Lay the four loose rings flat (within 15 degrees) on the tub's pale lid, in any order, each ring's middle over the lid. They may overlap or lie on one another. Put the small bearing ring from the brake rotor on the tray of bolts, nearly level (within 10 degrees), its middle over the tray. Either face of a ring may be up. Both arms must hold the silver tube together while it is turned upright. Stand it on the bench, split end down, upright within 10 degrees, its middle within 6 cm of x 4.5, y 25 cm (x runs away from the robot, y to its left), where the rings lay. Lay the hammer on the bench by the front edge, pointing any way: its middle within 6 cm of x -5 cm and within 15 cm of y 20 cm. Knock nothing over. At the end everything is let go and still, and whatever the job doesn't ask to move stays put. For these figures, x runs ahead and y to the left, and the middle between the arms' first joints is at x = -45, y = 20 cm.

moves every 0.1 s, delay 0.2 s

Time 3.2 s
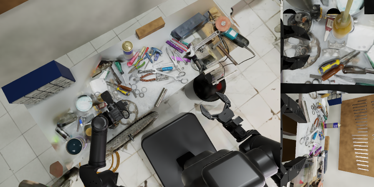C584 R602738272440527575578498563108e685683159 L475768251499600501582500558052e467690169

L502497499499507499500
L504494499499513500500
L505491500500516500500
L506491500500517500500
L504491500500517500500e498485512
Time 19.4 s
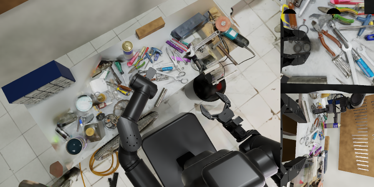C584 R602738272440527575578498563108e685683159 L513772282498600502587502451035e496668216

L500492502
hold
hold
L492491498502493499500
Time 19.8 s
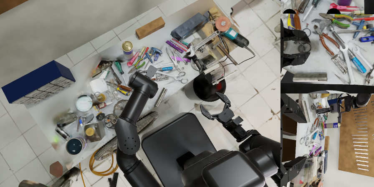C584 R602738272440527575578498563108e685683159 L513766283498600503587503451035e493664215

L484482497503486499500
L478477498504482498500
L481476498505482497500
L478476497506481497500
L479476497506482497500
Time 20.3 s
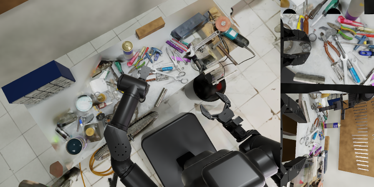C584 R602738272440527575578498563108e685683159 L505758281499600508596503473035e486664209

L479476498505482497500e476490476
L479476498505482498500e479488476
L475476498505482499500
L477477496505481498500
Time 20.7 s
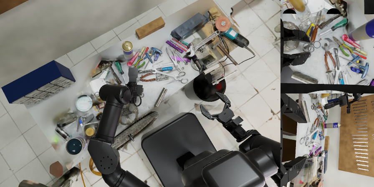C584 R602738272440527575578498563108e685683159 L497748280499599515600501500035e476663198

L478477496505481498500
L478478496505482498500
L478478497505483498500
L478477497505482497500
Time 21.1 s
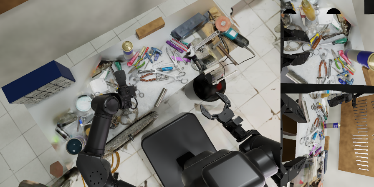C584 R602738272440527575578498563108e685683159 L487739279497598522596497528035e468661187

L478478497505482497500
L477480497505482497500
L477481497505482497500
L476482496505482497500
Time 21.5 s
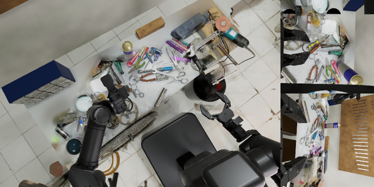C584 R602738272440527575578498563108e685683159 L477731277494596527585490552035e464660177

L476483496505482497500e494507480
L476484496504482496500e495508482
L477486496504482495500
L474487496504482496500
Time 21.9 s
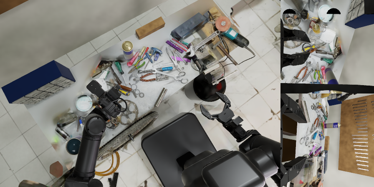C584 R602738272440527575578498563108e685683159 L467724275491595531567483572035e461662168

L473489495504482496500
L473490495504482495500
L473492495504482495500
L472494495504482495500
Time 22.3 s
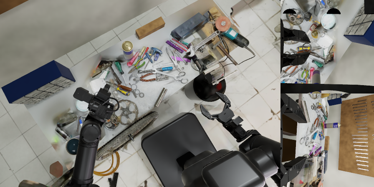C584 R602738272440527575578498563108e685683159 L455720273488593534544474586035e460663162

L471496494504482494500
L470496494504482494500
L468497495504481494500e500510495
L468498495504481494500e500511497
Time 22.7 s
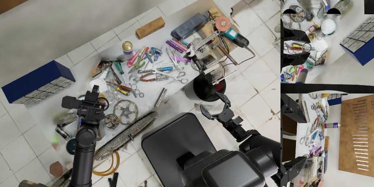C584 R602738272440527575578498563108e685683159 L443718271486592536517467593035e460664159

L468504494503482494500
L467506494503482494500
L468512495502483495500
L471517496501485496500
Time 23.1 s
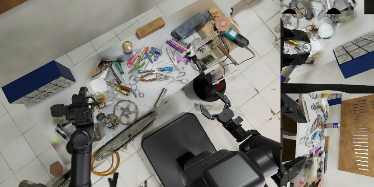C584 R602738272440527575578498563108e685683159 L430719269484592537489462592035e460667159

L476523496500489497500e503516508
L478528495499491497500e503519508
L484533496498494497500
L486533497497496499500
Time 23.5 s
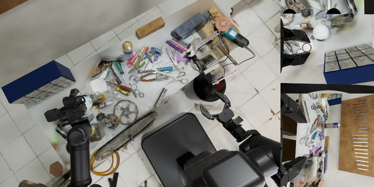C584 R602738272440527575578498563108e685683159 L419728267482592534472462588035e461671161

L490534498496498500500
L491536497496500501500
L492536497496500501500e507519511
L491536496496499500500e508521513
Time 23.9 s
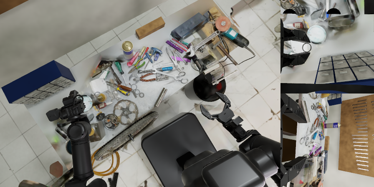C584 R602738272440527575578498563108e685683159 L413743266480594529469466589035e463677166

L495534498497499498500
L494528498
L496522499498500500500
L498513498
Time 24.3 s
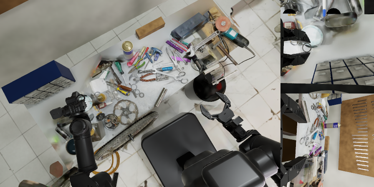C584 R602738272440527575578498563108e685683159 L411754265481595525468469590035e465682170

L499510499
L499511500
L501513500
L501510500
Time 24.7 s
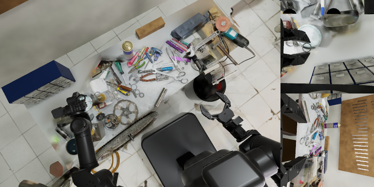C584 R602738272440527575578498563108e685683159 L410759265480595524468471590035e466683172

L500508499
L500508499
L500508500
L501508500
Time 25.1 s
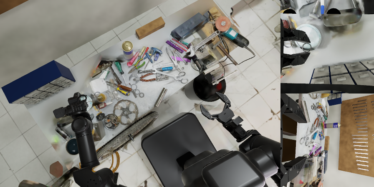C584 R602738272440527575578498563108e685683159 L410763265480595524468471590035e466685173

L501505500e503507501
L500502500e502506500
hold
hold
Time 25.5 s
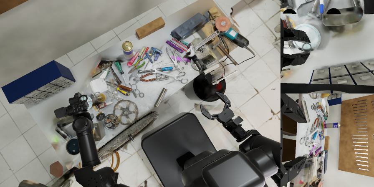C584 R602738272440527575578498563108e685683159 L410765265480595524469471590035e467686174

hold
hold
L501500500500500500514
L501500500500500500510
L500499500500500500507
